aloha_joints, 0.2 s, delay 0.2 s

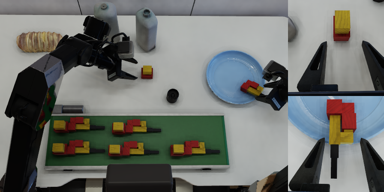R joints -24 110 -66 35 26 -68, 327 -389 47, 34 37 -87, 75 -66 1, 52. L joints -26 137 -103 30 -45 53, 399 21 48, 1 -77 -63, -100 -1 0, 53. Camera 1 2 865, 35 -2 -94, 0 -100 2
[-0.452, 2.384, -1.805, 0.523, -0.780, 0.931, 0.55, -0.415, 1.928, -1.150, 0.616, 0.457, -1.184, 0.53]

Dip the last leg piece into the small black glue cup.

[-0.452, 2.384, -1.805, 0.523, -0.780, 0.930, 0.56, -0.403, 1.936, -1.138, 0.596, 0.457, -1.181, 0.12]
